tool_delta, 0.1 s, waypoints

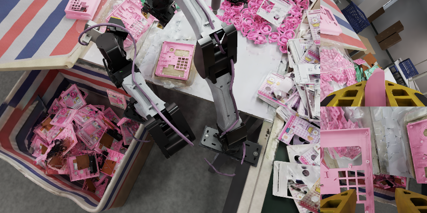R -100 652 592, -40 90 16, 77 43 -48, 40. L -241 629 577, -16 4 99, 53 -84 12, 16. Camera 863, -11 92 37, 99 12 0

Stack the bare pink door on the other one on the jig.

R496498510500500499499 L503503500500501500484
